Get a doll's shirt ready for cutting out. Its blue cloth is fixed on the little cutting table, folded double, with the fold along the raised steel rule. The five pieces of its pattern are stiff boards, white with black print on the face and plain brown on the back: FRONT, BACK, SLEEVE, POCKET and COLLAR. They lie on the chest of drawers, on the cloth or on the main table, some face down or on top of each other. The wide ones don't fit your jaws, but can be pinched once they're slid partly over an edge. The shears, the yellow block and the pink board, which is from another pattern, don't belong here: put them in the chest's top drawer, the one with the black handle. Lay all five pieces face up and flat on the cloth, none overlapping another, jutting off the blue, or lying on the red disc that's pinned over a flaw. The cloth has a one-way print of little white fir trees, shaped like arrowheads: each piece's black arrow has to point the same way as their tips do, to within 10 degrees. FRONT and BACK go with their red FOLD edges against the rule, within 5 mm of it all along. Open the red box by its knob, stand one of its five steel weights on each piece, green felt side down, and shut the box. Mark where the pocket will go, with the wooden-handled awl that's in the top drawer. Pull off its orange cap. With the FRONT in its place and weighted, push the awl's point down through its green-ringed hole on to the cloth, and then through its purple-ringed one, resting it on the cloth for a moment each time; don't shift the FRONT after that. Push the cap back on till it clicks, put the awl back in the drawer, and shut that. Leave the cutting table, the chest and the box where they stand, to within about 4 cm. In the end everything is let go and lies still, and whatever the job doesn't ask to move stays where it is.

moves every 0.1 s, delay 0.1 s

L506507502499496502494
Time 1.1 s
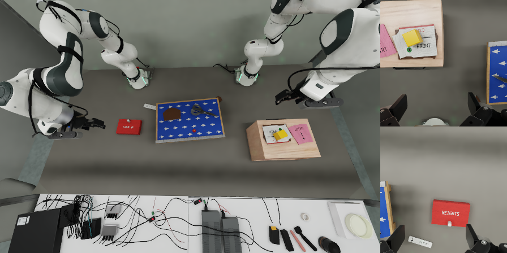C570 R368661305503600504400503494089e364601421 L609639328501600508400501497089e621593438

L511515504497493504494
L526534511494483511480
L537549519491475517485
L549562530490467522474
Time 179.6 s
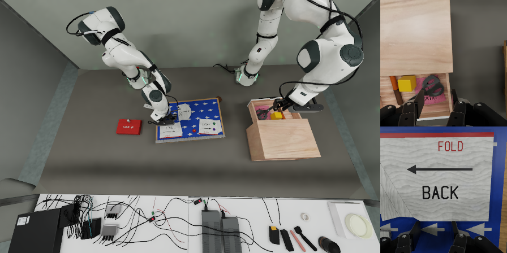C570 R451731342501600500400501492049e385605423 L618666333500600500400500500044e607592453

R496500489
R496500489
R495500489e502504495
R495502487
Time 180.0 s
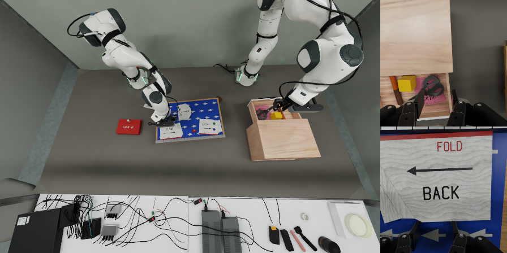C570 R452731340501600500400501492049e386606422 L618666333500600500400500500044e607592453

R495501486
R495501486
R495499486
R494497487
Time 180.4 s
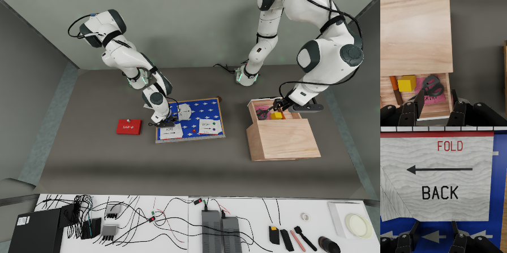C570 R452731340500600501400500492049e386606421 L618666333500600500400500500044e607592453

R494497487
R494497487
R494496487
R494496487
R500500500500500500500
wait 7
R500491501 L492506502
R500481502 L484511503500501500500
R489459502 L463525507500504500508
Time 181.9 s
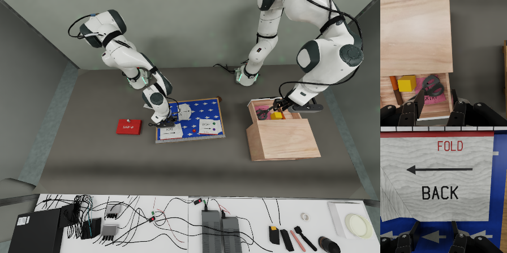C570 R452731340500600502400500492049e386606421 L618666333500600500400500501044e607592453

R478438503 L445539511500506500508
R454426501499501500500 L430551514499507500514
R431422500 L422557516499507500507
R415428503500503500500 L421558517499507501513
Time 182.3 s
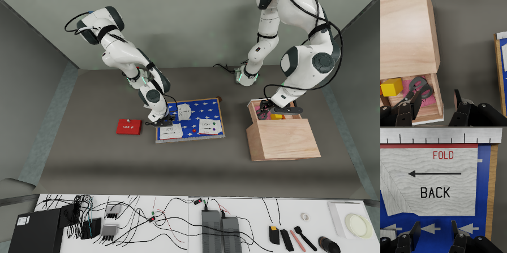C570 R448720337499600501400499492049e383603425 L602675335501600501400501508056e606593454

R408436508501503499500 L422558517499506502507
R410441512501504499500 L423557516499506502511
R413444514501503499500 L424558515499506503505
R416444515501503499500 L425558515500507502506
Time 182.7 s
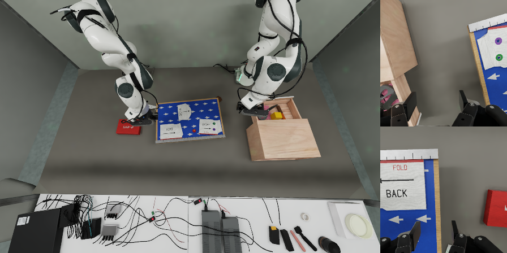C570 R422702333499600500400499494049e372597435 L577691340502600500401502517069e605593453

R417445515 L427559514500507501500
R417445513500503499500 L428560513501507502500
R416446512 L427561512502507505500
R417446512 L440562510504505507500
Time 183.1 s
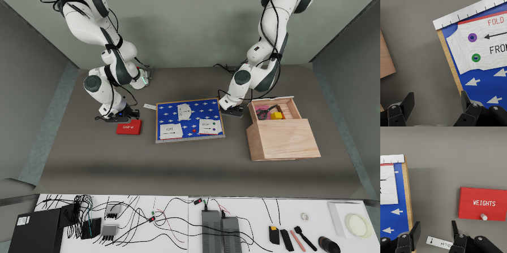C570 R398687332500600500400500497049e363594443 L557706345507600496403508525072e611594442

R418446511500502500500 L454561508506503508500
R428451509 L474549503505501506500
R437456509500502502500 L488534499503500504500
R454467509500502503500 L496515497
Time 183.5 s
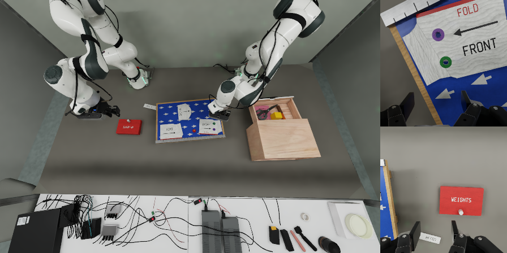C570 R375674331502600500400502499049e358593449 L543723348501600500404501529072e620600421

R467475510501501503500 L500501496
R480483512 L501494496
R487488513 L501493497
R490491512 L502494498
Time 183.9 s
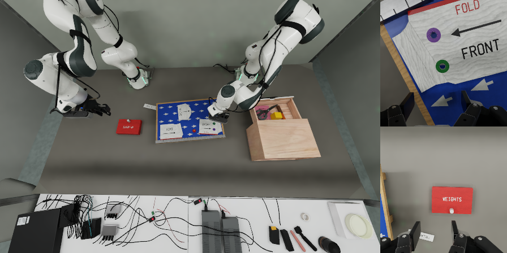C570 R367669330502600500400502500049e357593450 L542727347499600502404499529072e622603416

R490492512 L502495499
R490492512 L503495499
R492492511 L503495500
R495493509 L503496500
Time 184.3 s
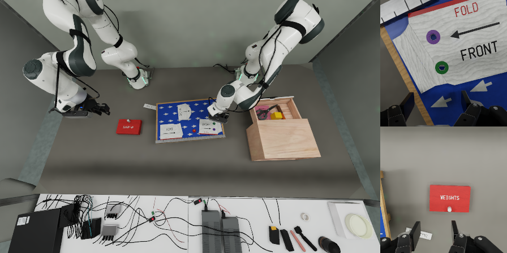C570 R366668331500600501400500500049e357593450 L542726347499600501404499529072e622603416

R497495506 L503497501
R499499504 L503499502
R500502502 L503501504
R501504501 L503502504
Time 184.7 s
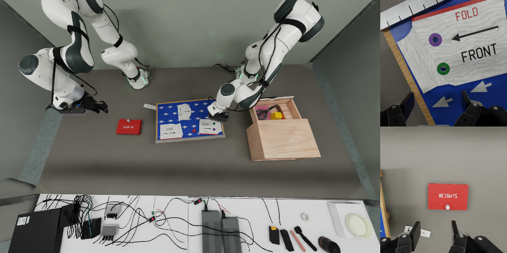C570 R365665333500600500400500500049e356593452 L542725346500600499404500529072e621602417

R501504500 L502502504
R501503500 L501501502
R501501499
R501500498
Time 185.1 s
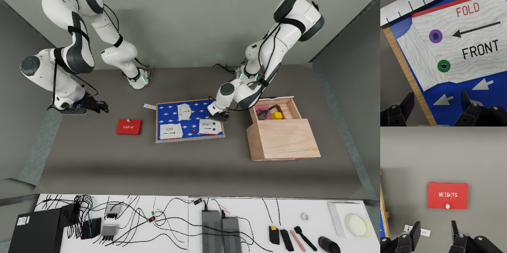C570 R365666334500600501400500499049e356593452 L543726347501600499404501529072e621602418

R501500498
R501500498
R501500498
hold
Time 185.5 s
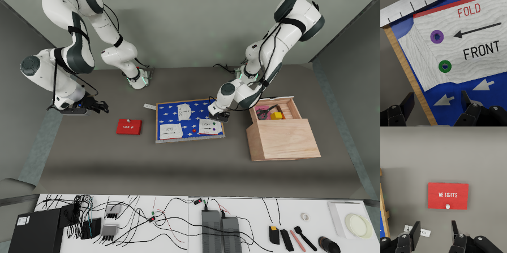C570 R365666333500600501400500500049e356593452 L543725347501600499404501529072e621602418

hold
hold
L499505501
L499509502
L499512503
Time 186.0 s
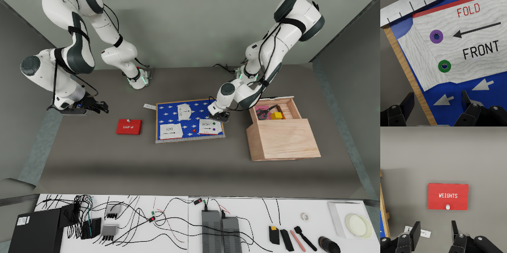C570 R365667333500600501400500500049e356593452 L543726347500600499404501529072e621602418

L499514502
L499514500
L499512498
L497511497
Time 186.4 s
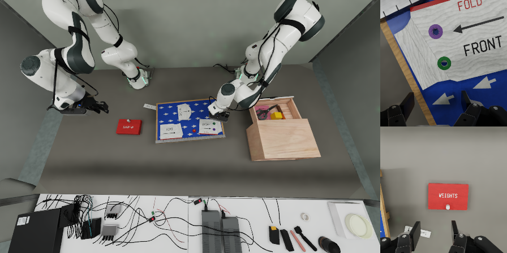C570 R365667333500600501400500500049e356593452 L543728348500600500404500529072e621602418

L496511497
L496511497
L496512497
L496512496
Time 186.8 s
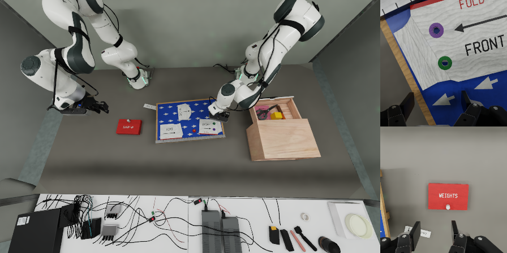C570 R365667333500600501400500500049e356593452 L544729349500600500404500528072e621602418

L496512496
L496511496
L496511496
L496510496
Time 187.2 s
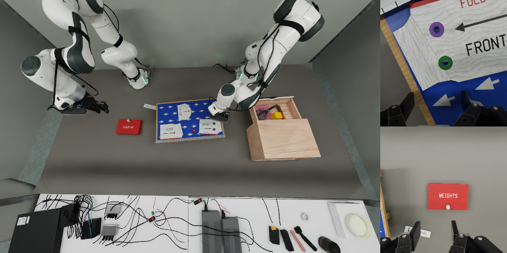C570 R365667333500600501400500500049e356593453 L544729349500600500404500528072e621602417

L496510496
L495509497
L495507498
L495503497
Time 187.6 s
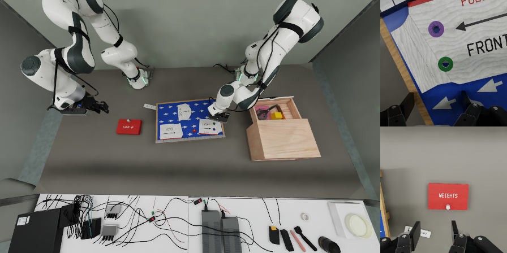C570 R365667333500600501400500500049e356593453 L544731348501600499404501529072e621603416

L496502498
L497502499
L498502500
L499502501
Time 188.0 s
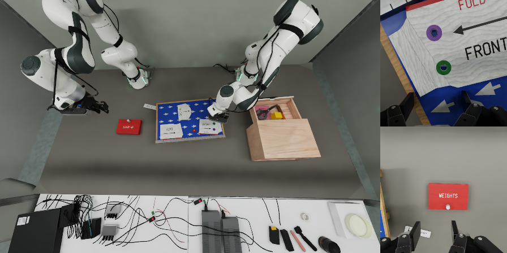C570 R365667333500600501400500500049e356593453 L543731347500600499404501529073e621603415

L500502501
L497502500
L495500498
L492498497
L489497496e497506491
L487497494
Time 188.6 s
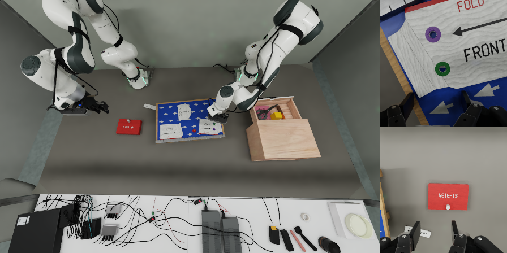C570 R365667333500600501400500500049e356593453 L542731347500600499404500529073e621604414

L486493493e496507490
L485493492
L487495492
L493497494
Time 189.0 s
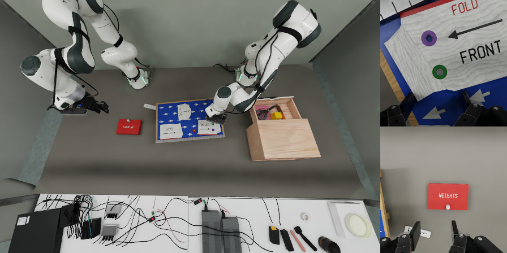C570 R365667333500600501400500500049e356593453 L538731345499600499404500529073e620606412

L498498492
L499496491
L500494492
L501495490
